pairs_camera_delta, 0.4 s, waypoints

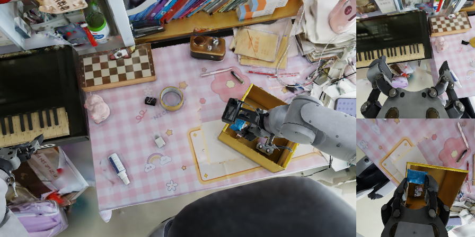R 199 23 901, -40 8 91, 40 -88 25, 44. L -453 51 812, -6 -61 79, 100 -5 3, 121. Camera 1032, 0 -28 -96

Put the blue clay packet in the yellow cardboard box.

R: position x=+59 y=+5 z=+51 rotation rx=+0.0 ry=+1.4 rz=+5.7 grip=-44 | L: position x=+0 y=+0 z=+0
